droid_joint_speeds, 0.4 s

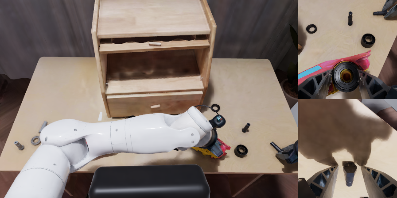R joints 82 44 -62 -72 161 -25 -76, 339 -525 18, 35 20 -91, -49 87 0, 37. L joints 32 -86 -6 -95 -96 53 47, 342 -229 117, 27 -48 -84, -86 -50 1, 37. Camera -4 2 853, 58 -2 -81, -2 -100 1

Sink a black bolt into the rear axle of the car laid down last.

[0.00, 0.00, 0.00, 0.00, 0.00, 0.00, 0.00, 0.64, -0.06, 0.00, 0.06, 0.00, -0.06, -0.05, 0.00, 1.00]
